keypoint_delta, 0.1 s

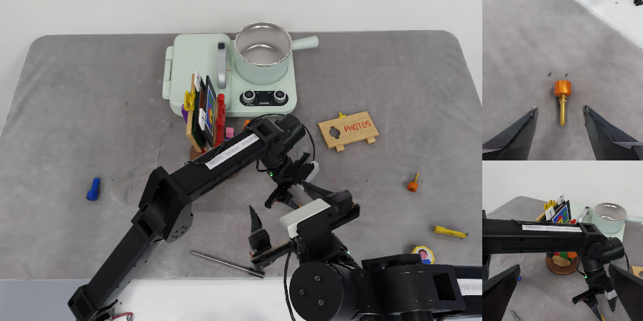R 63 520 171, -42 40 81, 89 2 45, 90. L 154 821 271, 52 74 -43, -63 -1 -78, 43. Camera 873, 0 91 42, 100 0 0

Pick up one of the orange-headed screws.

R500500500496500498504500502 L501505500498493488507493492
